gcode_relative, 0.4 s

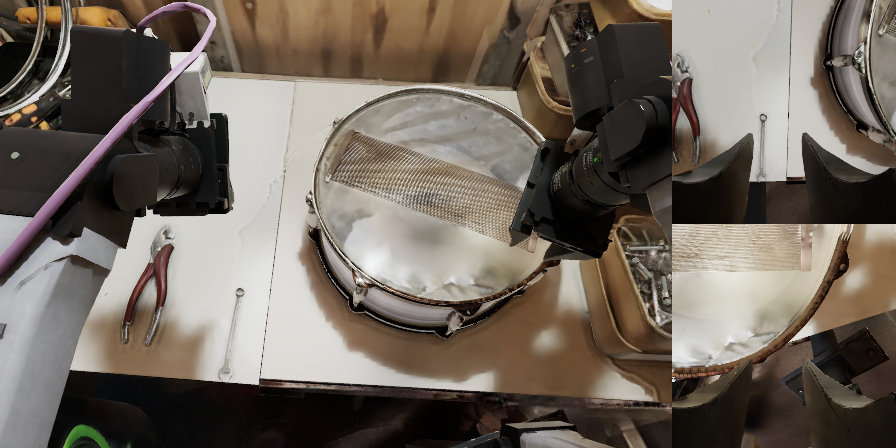R 232 -288 240, 20 -16 -97, -66 -75 -1, 37. L 394 54 253, 53 -25 -81, -31 -95 9, 36. Camera 105 -12 703, 41 -12 -90, -29 -96 0

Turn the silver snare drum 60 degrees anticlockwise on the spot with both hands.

T1 G91 G1 X-8.2 Y-4.9 Z-16.2 A0.7 B2.0 C-10.2 S36.0
T2 G91 G1 X26.7 Y-48.0 Z-15.7 A-1.2 B-1.5 C-3.6 S35.8
